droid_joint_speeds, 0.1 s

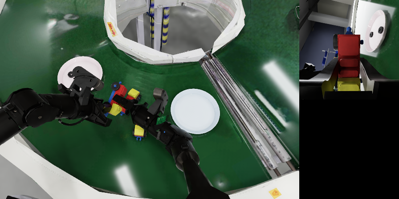R joints 24 120 -66 -54 -56 113, 413 66 145, 38 92 -9, 16 -16 -97, 31. L joints -29 91 -75 -4 44 -4, 376 90 168, 51 -28 -81, 38 92 -8, 27. Camera 168 -115 748, 41 13 -90, 27 -96 -1

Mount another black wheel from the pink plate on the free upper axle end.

[0.00, 0.00, 0.02, 0.01, -0.01, -0.01, 1.00, 0.01, 0.01, 0.00, 0.00, 0.01, 0.01, 1.00]
